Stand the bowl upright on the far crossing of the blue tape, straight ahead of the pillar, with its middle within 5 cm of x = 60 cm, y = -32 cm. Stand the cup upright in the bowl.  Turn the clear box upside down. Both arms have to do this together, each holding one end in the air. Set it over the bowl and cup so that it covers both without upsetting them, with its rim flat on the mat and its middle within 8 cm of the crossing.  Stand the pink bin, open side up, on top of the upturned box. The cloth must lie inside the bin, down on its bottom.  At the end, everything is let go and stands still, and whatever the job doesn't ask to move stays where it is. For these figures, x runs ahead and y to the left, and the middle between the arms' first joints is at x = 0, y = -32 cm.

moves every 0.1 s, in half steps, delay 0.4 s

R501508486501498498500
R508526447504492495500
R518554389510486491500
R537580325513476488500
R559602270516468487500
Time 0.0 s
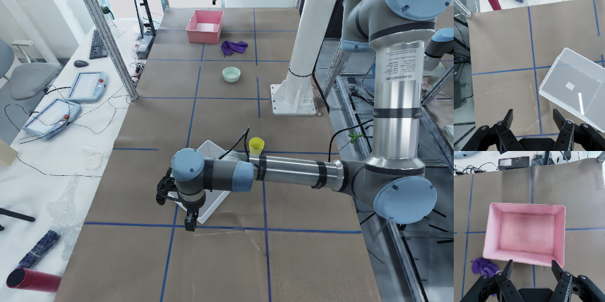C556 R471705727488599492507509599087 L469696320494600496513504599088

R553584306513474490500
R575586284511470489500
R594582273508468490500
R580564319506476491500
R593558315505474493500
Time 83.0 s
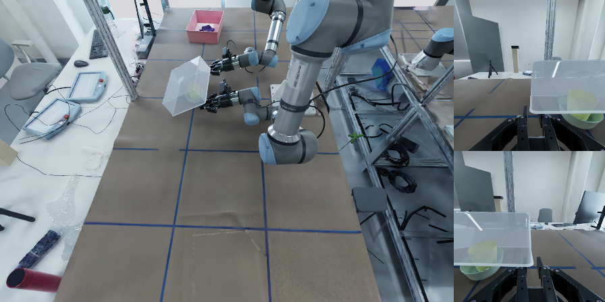C556 R460734567405530504504500600026 L458734489405530503504500600027

R524538499498500482500 L524536499500500483500
R527540498499500480500 L527540498499500480500
R527542498499500480500 L527542498500500478500
R522536498500500483500 L522536498498500482500
R522536498498500482500 L522538498499500480500
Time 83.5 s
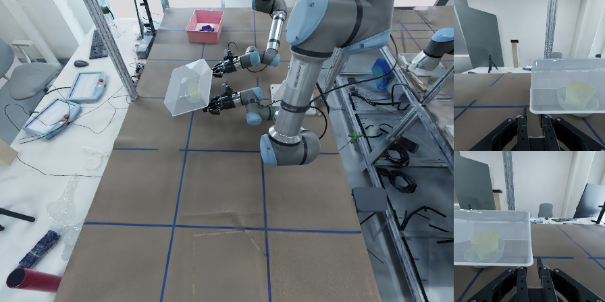C556 R464739567407537504504500600026 L462739489407536503504500600027

R522538498499500480500 L522538498500500478500
R522542498498500478500 L522542498499500476500
R522544498499500476500 L522544498499500476500
R520538499498500478500 L519538497498500478500
R524526499498500482500 L523526496498500482500
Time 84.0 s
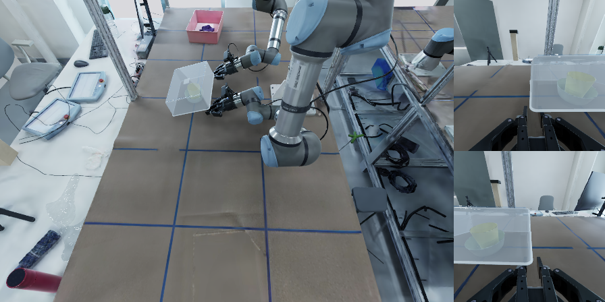C556 R468745567411546503504500600026 L465745489411546503504500600027

R530516499500500485500 L530516495500500485500
R537508500501500487500 L536508495499500487500
R544504498500500489500 L543504495500500489500
R548502498499500491500 L548502498499500491500
R550502498500500494500 L548500498500500494500
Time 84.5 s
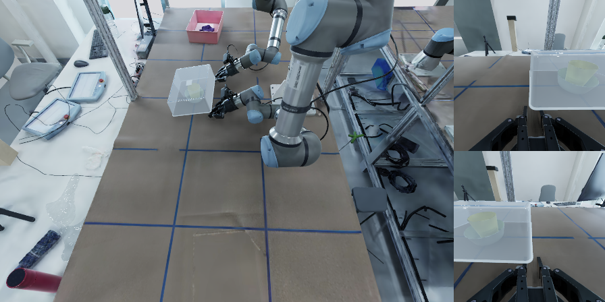C556 R472751566417556503504500600026 L469751489417556503504500600027

R551502496 L551500496
R542502497 L542500497
R540480501498500493500 L539480494499500491500
R537460504499500487500 L538460491499500487500
R544426515498500478500 L542426480499500476500
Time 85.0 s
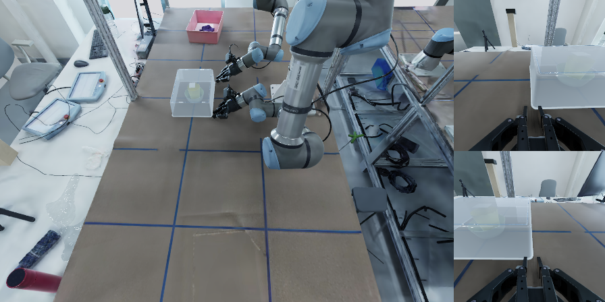C556 R479751566420560503504500600026 L476751488420559503504500600027

R552396527499500470500 L549396468499500470500
R550374552498500461517 L546374443498500461516
R545360576499500454517 L539360419499498454516
R542356596498500450531 L533354399498498450531
R531388579498500461531 L524386417498500461531
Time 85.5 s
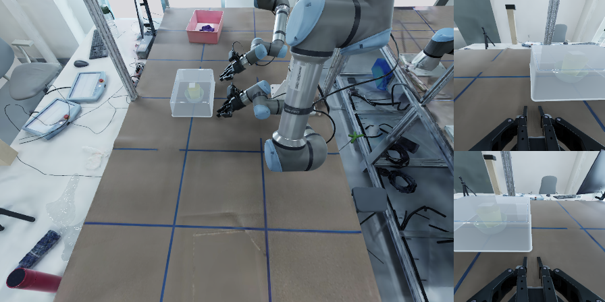C556 R485745567424565503504500600026 L482746487424565503504500600027

R529388585498500461522 L523386410498500461524
R529386591499500459528 L522384406499500459529
R529374602498500456520 L522374395499500454522
R529372606499500454525 L522370390499500454525
R530372604497500454525 L522372390499500454525
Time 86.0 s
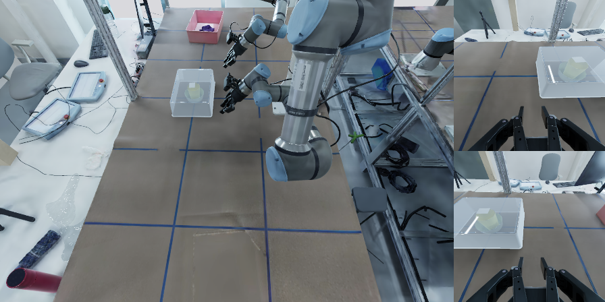C556 R491725579442582502504500600054 L488725474442581502504500600054

R526392588498500461522 L519390409498500461524
R521412571497500469516 L517410425500500468516
R516440547497500480510 L512438449500500478511
R508462529499500487505 L508462469501500487505
R504480517500500494500 L505478483500500494500
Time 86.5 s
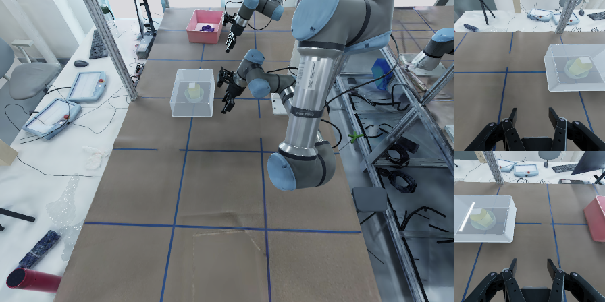C556 R495707594462593502504500600080 L490707459462593501504500600080

R501490509 L502488490
R499494504 L500494494
L500496496
L499498497
hold
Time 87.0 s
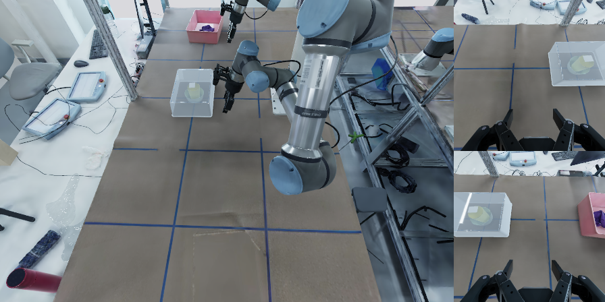C556 R497701599469595501504500600088 L492702454469595501504500600088

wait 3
R493506506
R474518528505500498500
R443538561511500494500
R408558608519500490500
R370574659525500486500
R341582712527500481500
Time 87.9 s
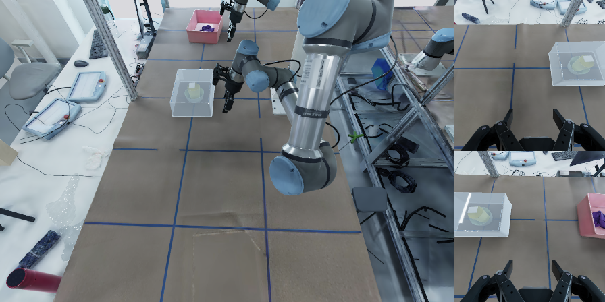C556 R496701600469595502504500600088 L492701454469595501504500600088

R370564681522500483500
R360562724521502478500
R401542669513502484500
R386542724513504479500
R380536782508508475500
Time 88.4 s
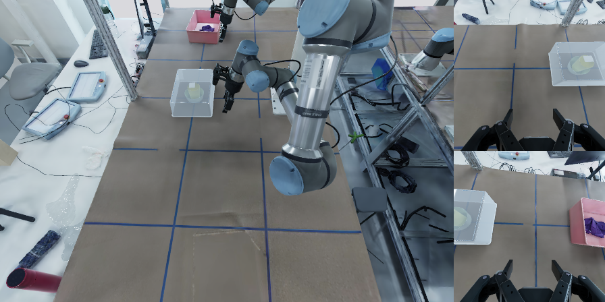C556 R479710620475596513503488599088 L491701454469595501504500600088

R404528737506508479500
R405520789501510477500
R435512717498508482500
R441504767492510482500
R460500704493508486500
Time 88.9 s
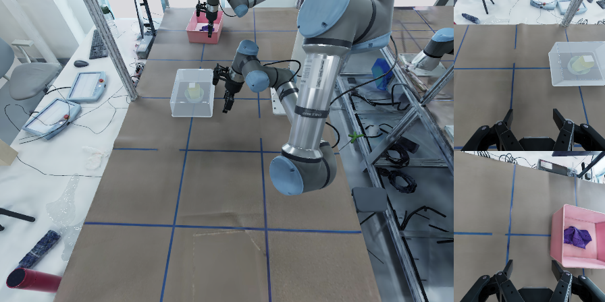C556 R460718658487597521504480598088 L492701454469595501504500600088

R468494754484510485500
R483486792477510487500
R491486740480508490500
R508480761475510492500
R525476762472510495500
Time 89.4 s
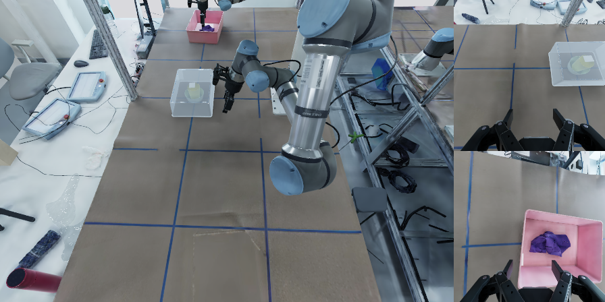C556 R452718690496598519506482598088 L492701454469595501504500600088

R526482706477508497500
R537480704474508500500
R543480685474508505500
R547480665476506506500
R539484629480506507500
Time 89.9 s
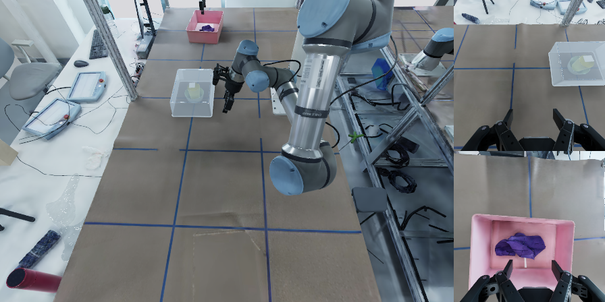C556 R452716730502600507510493599088 L492701454469595501504500600088

R528490586487504506500
R517494550492502503500
R509498525
R504498512
R502500505
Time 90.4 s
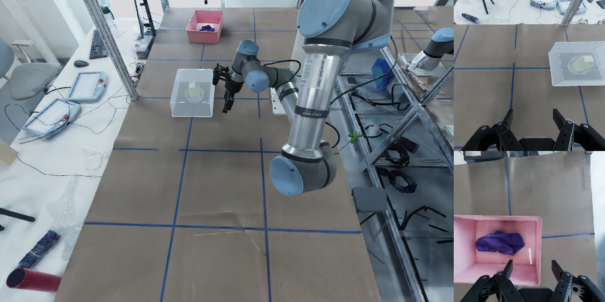C556 R458713754500600495514505599088 L492701454469595501504500600088

hold
hold
hold
hold
hold
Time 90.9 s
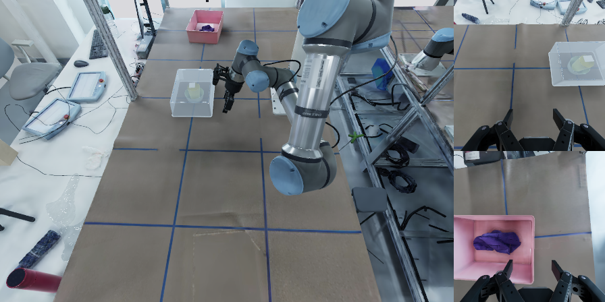C556 R459713757499600493514507599088 L492701454469595501504500600088

R500512500500500500491
R500524500500500500491
R500532500500500500491
R501542498
R501546498500500500478
R503550499500500500482
R502552501500500500482
R504552501501500498482
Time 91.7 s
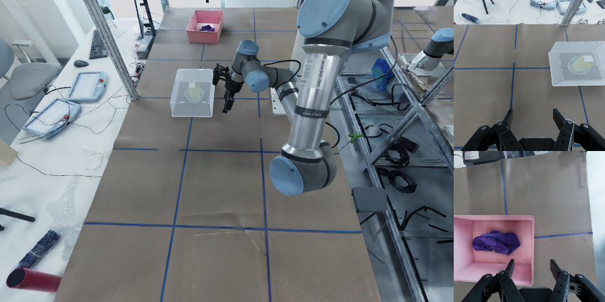C556 R459715758499600493514507599078 L492701454469595501504500600088

R504544501501500498491
R503542499501500498477
R501542498500500500477
R499546497500500500477
R501548498
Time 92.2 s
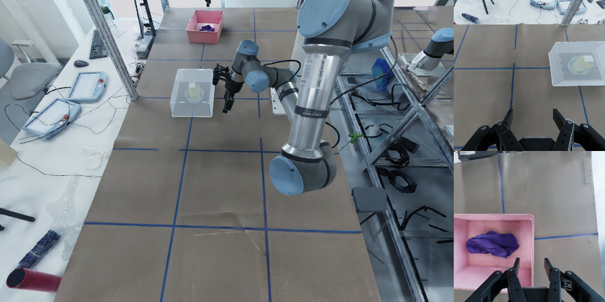C556 R459723758499600493514507599060 L492701454469595501504500600088

R501550498500500500487
R501550498
R501544498
R501538498
R501534498
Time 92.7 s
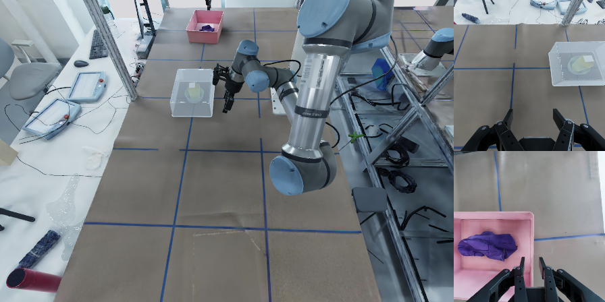C556 R459729758499600493514507599037 L492701454469595501504500600088

R499526497
R499520497
R499512497500500500463
R501508498500500500463
R501504498500500500463
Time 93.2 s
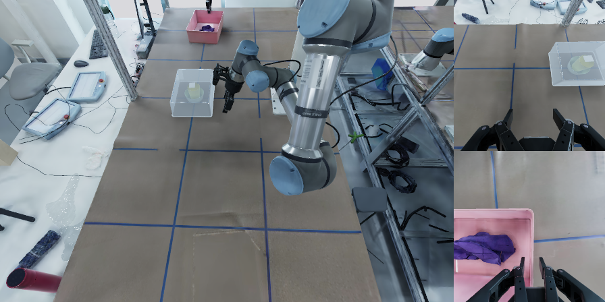C556 R459735758499600493514507599037 L492701454469595501504500600088

R501504498
R501502498499500497474
R501502498499500497490
R500502500501500498495
R500502500500500500495
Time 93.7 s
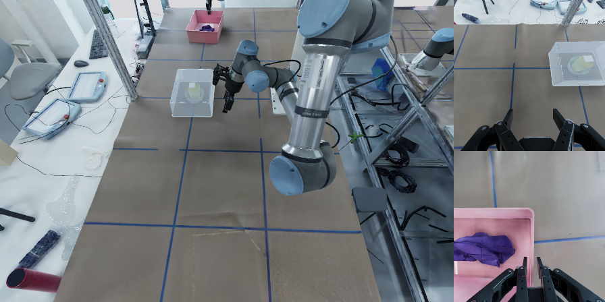C556 R459736758498600493514507599010 L492701454469595501504500600088

R500500500500500500495
hold
hold
hold
hold
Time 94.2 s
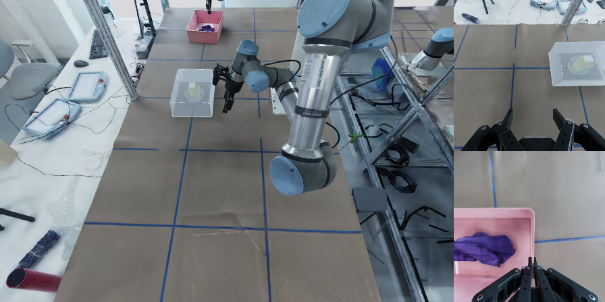C556 R459736758499600493514507599005 L492701454469595501504500600088

R501478498
R500454496
R499420470
R496390449
R494380412497498501495
R493378383
R492380361
R495410388
R496412380498498499495
R494412375498496499495
